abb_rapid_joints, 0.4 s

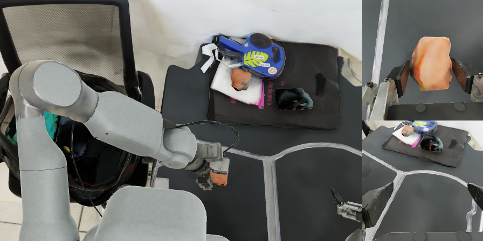R joints -131 51 109 121 49 -34 -55, 299 -437 223, 73 33 -60, 41 -91 -1, 100. L joints 127 81 -79 -114 -104 26 -6, 332 -104 53, 8 -33 -94, -100 -6 -6, 57. Camera -70 -55 1390, 39 5 -92, 12 -99 0
T_ROB_R: MoveAbsJ [-130.6,51.3,108.8,121.4,49.1,-34.1,-55.0], vmax, fine, tool0;
T_ROB_R: g_MoveTo 100.4;
T_ROB_L: MoveAbsJ [127.4,81.3,-78.6,-114.0,-103.9,26.2,-6.2], vmax, fine, tool0;
T_ROB_L: g_MoveTo 57.5;

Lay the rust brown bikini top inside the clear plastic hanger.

T_ROB_L: MoveAbsJ [131.1,82.4,-79.2,-112.3,-102.9,26.6,-8.1], vmax, fine, tool0;
T_ROB_L: g_MoveTo 16.1;
